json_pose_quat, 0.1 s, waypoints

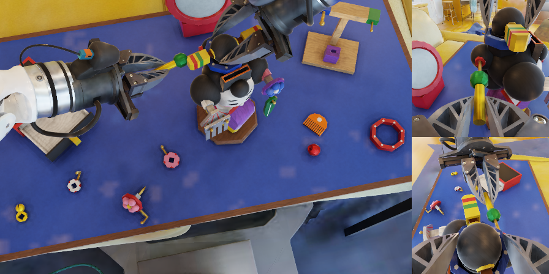R 436 -57 438, -7 76 -65, 100 9 0, 45. L 441 53 387, 30 -86 -42, -94 -33 1, 11. Camera 78 31 1036, 34 -5 -94, -15 -99 0
{"right": {"position": [0.436, -0.057, 0.438], "rotation": [0.309, -0.612, -0.670, -0.284], "gripper": 0.045}, "left": {"position": [0.441, 0.053, 0.387], "rotation": [0.314, 0.688, -0.485, 0.439], "gripper": 0.011}}

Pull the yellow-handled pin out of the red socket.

{"right": {"rotation": [0.311, -0.612, -0.669, -0.286], "gripper": 0.000}, "left": {"position": [0.435, 0.069, 0.386], "rotation": [0.310, 0.690, -0.484, 0.440], "gripper": 0.000}}
